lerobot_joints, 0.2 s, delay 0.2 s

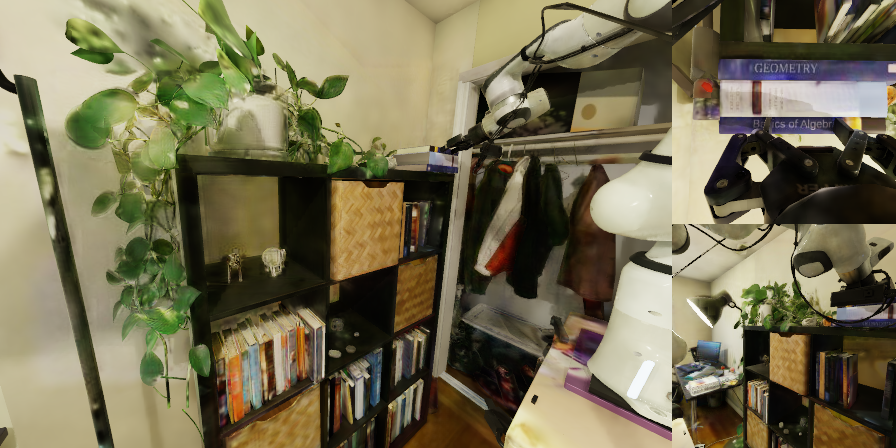R joints -44 -11 8 -119 78 148 -89, 591 -333 88, 91 -3 -41, 3 100 0, 88. Camera 66 683 -46, 77 -61 -19, -61 -79 2
{"j1.pos": -43.7, "j2.pos": -10.6, "j3.pos": 8.5, "j4.pos": -118.7, "j5.pos": 78.2, "j6.pos": 148.1, "j7.pos": -89.2, "grip.pos": 100}

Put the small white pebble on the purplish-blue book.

{"j1.pos": -45.1, "j2.pos": -16.4, "j3.pos": 9.3, "j4.pos": -124.4, "j5.pos": 60.1, "j6.pos": 145.2, "j7.pos": -73.4, "grip.pos": 100}
